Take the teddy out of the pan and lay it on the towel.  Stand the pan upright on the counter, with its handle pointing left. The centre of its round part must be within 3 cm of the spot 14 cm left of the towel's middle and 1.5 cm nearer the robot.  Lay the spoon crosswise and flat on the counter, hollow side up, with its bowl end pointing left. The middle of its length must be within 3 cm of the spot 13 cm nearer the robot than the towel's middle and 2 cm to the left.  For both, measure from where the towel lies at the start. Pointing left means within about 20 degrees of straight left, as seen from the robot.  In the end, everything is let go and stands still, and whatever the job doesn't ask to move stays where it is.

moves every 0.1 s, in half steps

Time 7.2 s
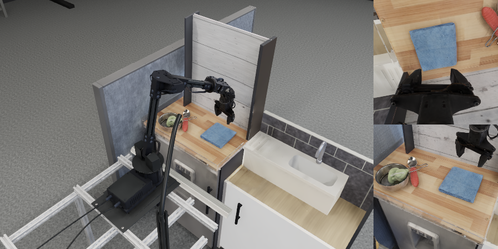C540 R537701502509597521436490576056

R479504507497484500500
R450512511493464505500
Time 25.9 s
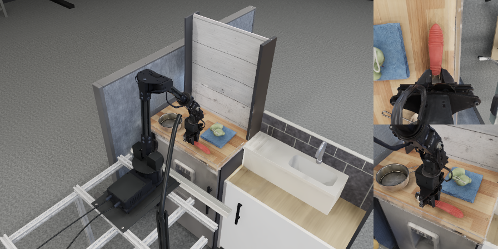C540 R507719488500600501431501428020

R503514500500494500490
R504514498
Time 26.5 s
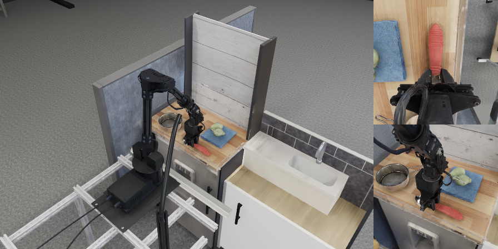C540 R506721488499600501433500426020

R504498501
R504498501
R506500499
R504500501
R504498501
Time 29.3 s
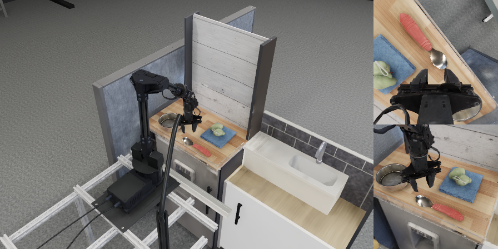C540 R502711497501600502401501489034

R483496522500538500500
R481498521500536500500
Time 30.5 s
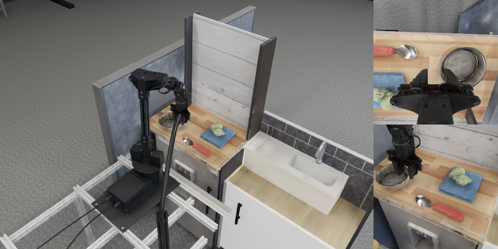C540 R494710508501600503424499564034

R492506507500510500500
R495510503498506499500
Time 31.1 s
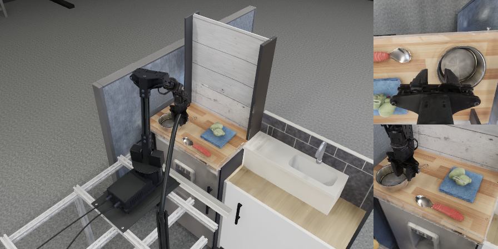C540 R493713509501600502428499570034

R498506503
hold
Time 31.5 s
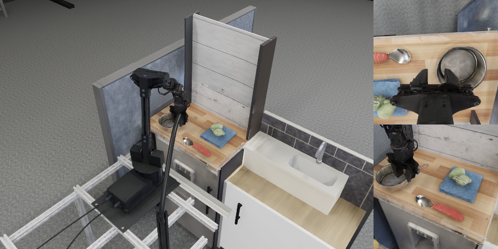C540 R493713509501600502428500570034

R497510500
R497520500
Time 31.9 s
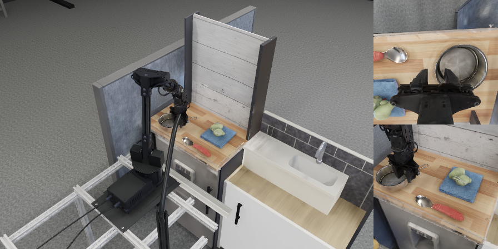C540 R493716510502600503428499570034

R498518496
R497518498
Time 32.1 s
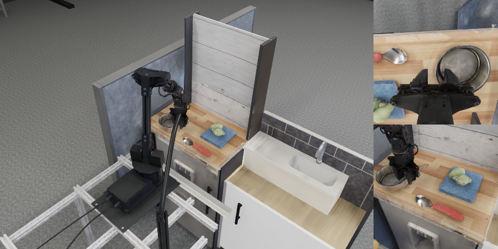C540 R493717510502600503428499570034

R497518498
R497514498
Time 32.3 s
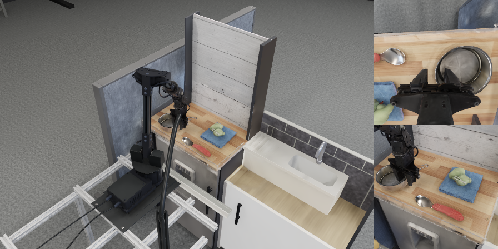C540 R493719510502600503428500570034

R498508496499502502466
R497502498499500502466
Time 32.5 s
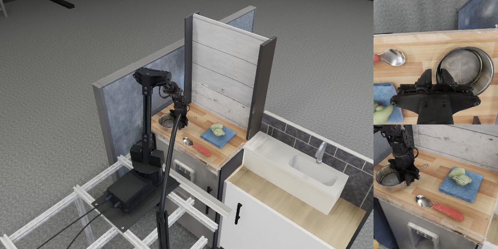C540 R493719510502600503428500570014

R497502498499500502480
R500502497499500502494
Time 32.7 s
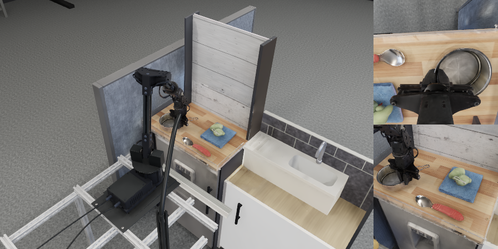C540 R493719510502600503428500570007

R500502497499500502494
R497502498500500500494
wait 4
R500480497
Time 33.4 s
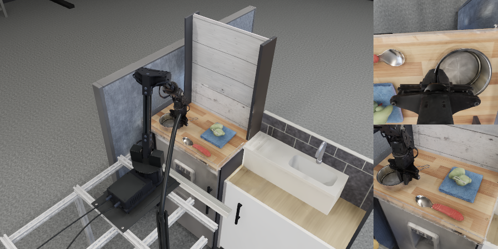C540 R493719510502600503428499570007

R500460497
R513452526500484500494
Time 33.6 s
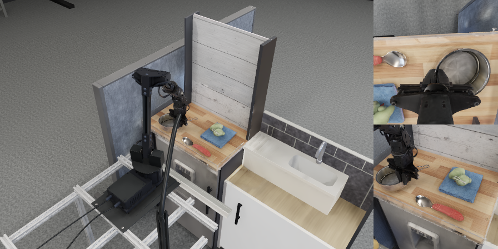C540 R492717509500600500427500569006

R528452555503468500495
R525466548507476498495
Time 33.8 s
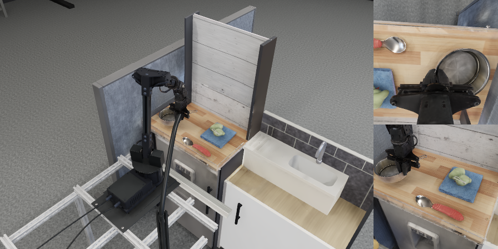C540 R494713515501600503420499560006

R524486544501476498495
R532494553500466500495
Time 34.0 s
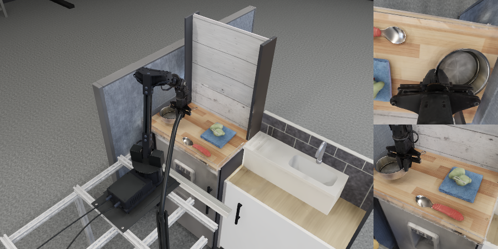C540 R495712519500600502415499552006

R525494543504446498495
R513494516501432498495
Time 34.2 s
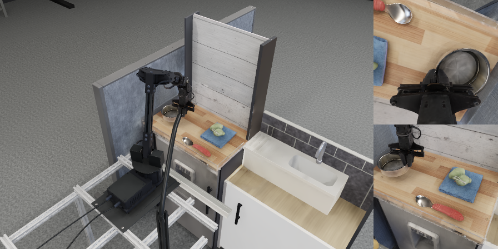C540 R497713522500600503405499532006

R505492504500418500495
R506490505501406498495
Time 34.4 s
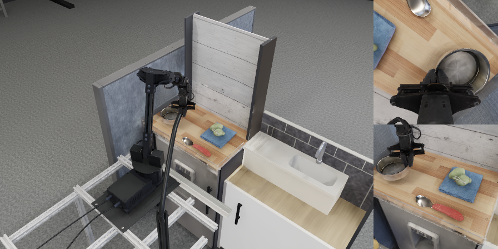C540 R497713523499600502400499499006

R505492504501404498495
R505490504501402498495
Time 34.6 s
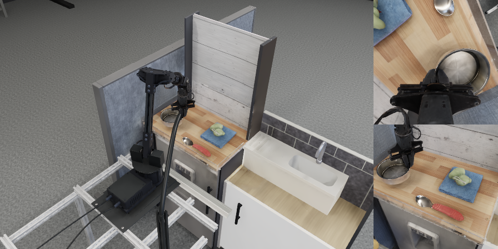C540 R497713523499600502404500472006

R506490505501402498495
R506492505501402498495
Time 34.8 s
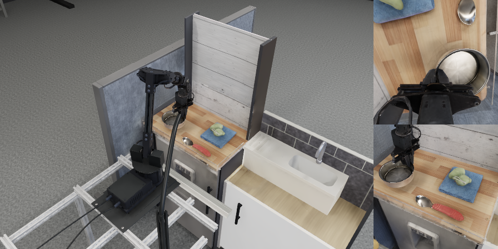C540 R496713523498600502426500433006

R506492502501414498495
R506492502500424497495
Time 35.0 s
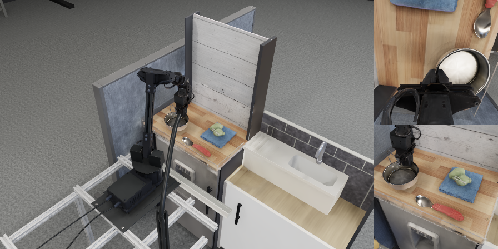C540 R496713523498600502450500414006

R520496529500440497495
R531498550501458498495
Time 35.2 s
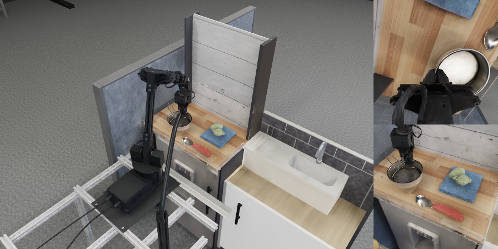C540 R497713527498600501467500405006

R526500541501476498495
R526504528500482497495
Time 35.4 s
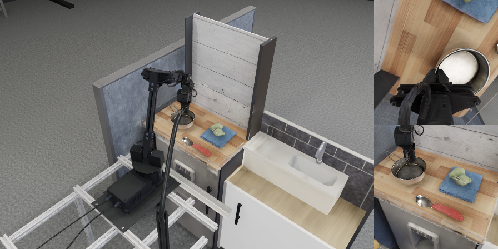C540 R499714530498600501475500403006

R528504530500480497495
R526504531500482497495
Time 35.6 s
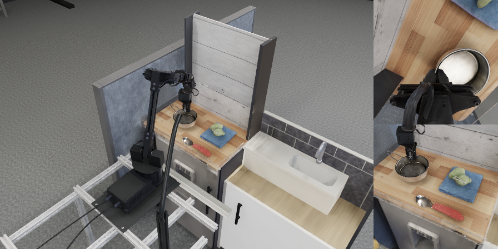C540 R501715533498600501481501402006

R521504525500486497495
R519502521500486497495
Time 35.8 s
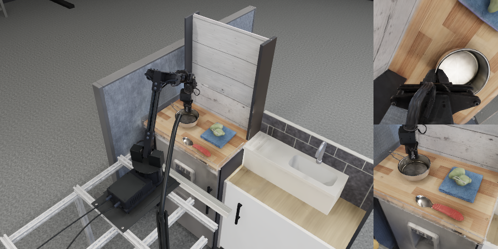C540 R502716535498600501486500401006

R514496511500492497495
R511498506
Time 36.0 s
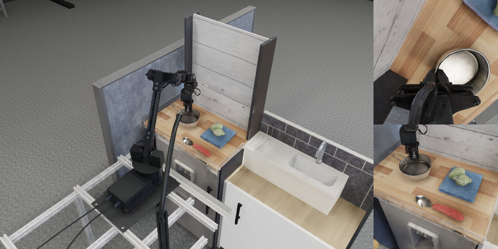C540 R502717536498600500488500401006

R508502503
R508506503
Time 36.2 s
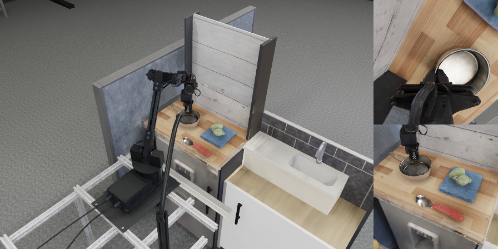C540 R502718536498600500488499401006

R509508502
R510508503
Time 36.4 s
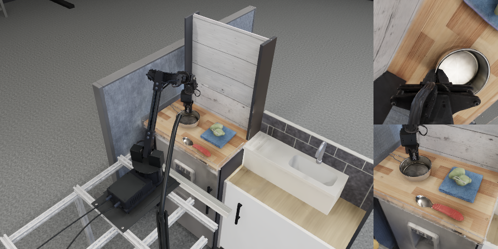C540 R502718536497600499488499401006

R509506505
R509502505
R509502505
R509502505
R509502505
R509502505
R508504503
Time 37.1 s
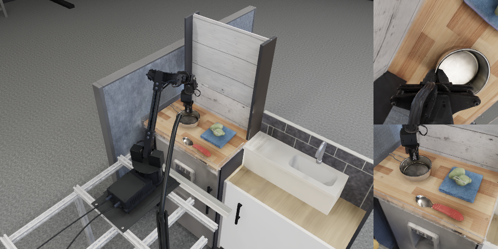C540 R502718536498600500488499401006

R506502502
R503502500
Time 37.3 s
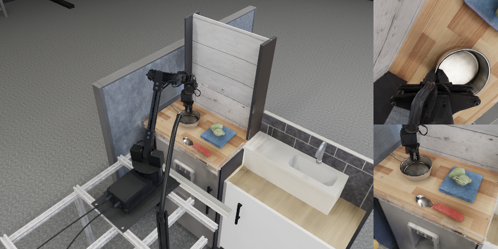C540 R503718536498600500488500401006

hold
R503504500
R503500500500500500520
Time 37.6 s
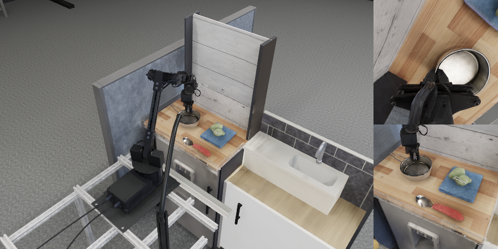C540 R503719536499600500488500401008

R503498500500500500520
R500484497499500502515
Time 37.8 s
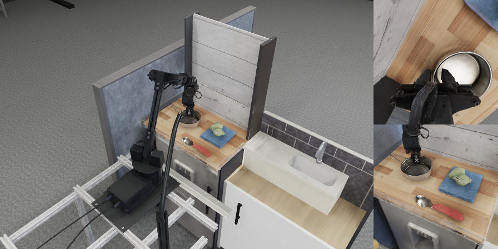C540 R504721536498600499488499401024

R496460502
R496424505
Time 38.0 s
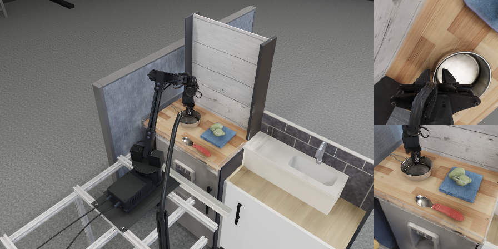C540 R504719535498600498488498401025

R496394502
R498374506507500498531
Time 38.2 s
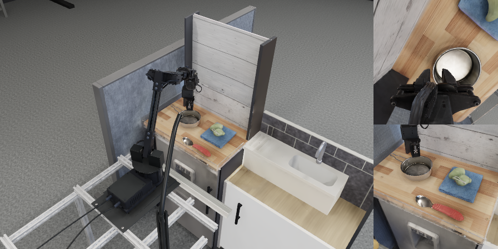C540 R504713536498600497489497401025

R496380505507500498531
R496422502504500498518
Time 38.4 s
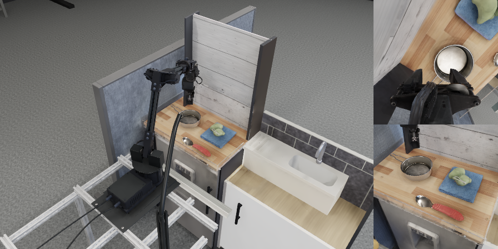C540 R504702536499600499489499401054

R497458500
R494476498
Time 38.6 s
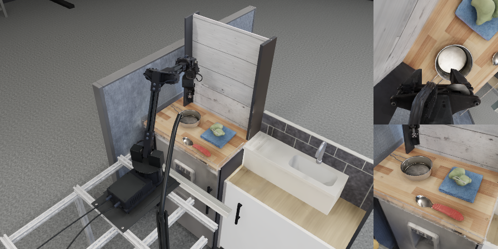C540 R504701537499600499489499401055

R494478498
R494478498
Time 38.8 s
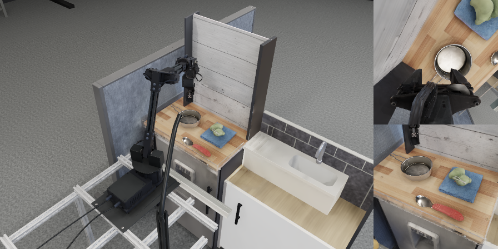C540 R504700536499600499489499401055

R496482499
R497490500
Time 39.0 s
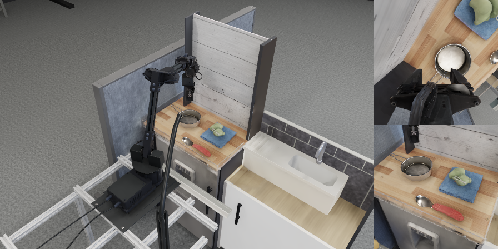C540 R504698536499600500489500401055

R497494500
hold
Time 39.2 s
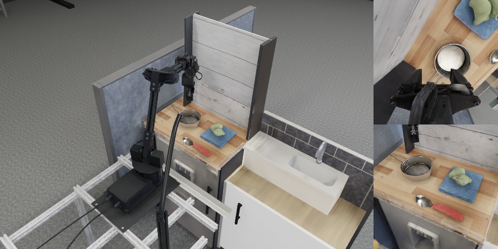C540 R504698536499600500489499401055

hold
hold
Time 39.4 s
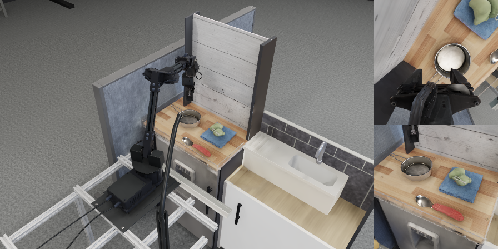C540 R504698536499600500489500401055

hold
hold
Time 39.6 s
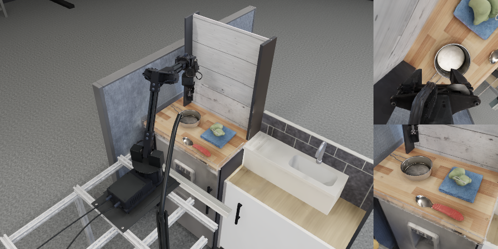C540 R504698536499600500489499401055

hold
hold
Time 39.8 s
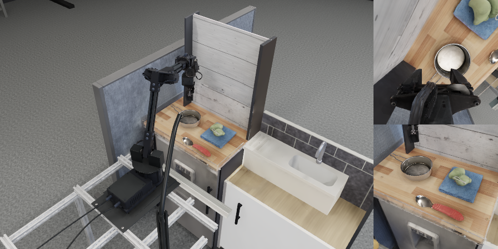C540 R504698536499600500489499401055

hold
hold
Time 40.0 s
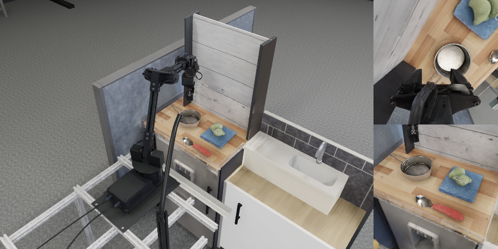C540 R504698536499600500489499401055

hold
hold
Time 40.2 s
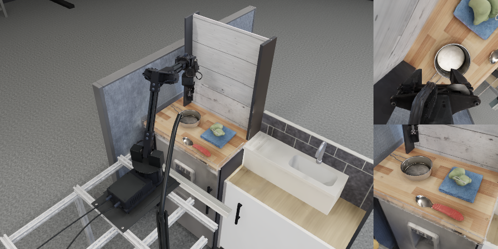C540 R504698536499600500489499401055

hold
hold
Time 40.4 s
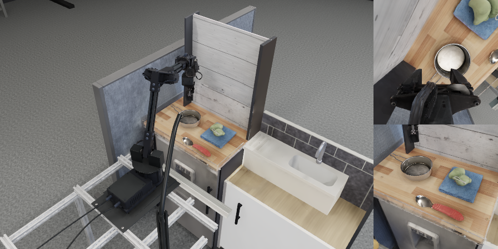C540 R504698536499600500489499401055

done
